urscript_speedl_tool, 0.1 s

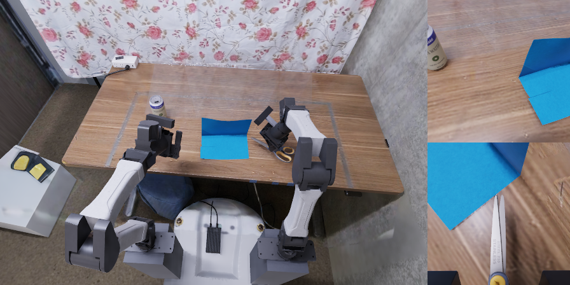R 248 854 566, -31 93 21, 63 3 78, 21. L -175 766 516, 25 59 77, 95 0 -31, 74. Camera 918, -1 82 57, 100 1 0

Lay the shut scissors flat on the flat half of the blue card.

speedl(in_tool([0.114, -0.060, 0.045, 0.19, 0.05, -0.45]), a=5) # right
rq_move(255) # right
speedl(in_tool([0.000, 0.000, 0.000, 0.00, 0.00, 0.00]), a=5) # left
rq_move(1) # left
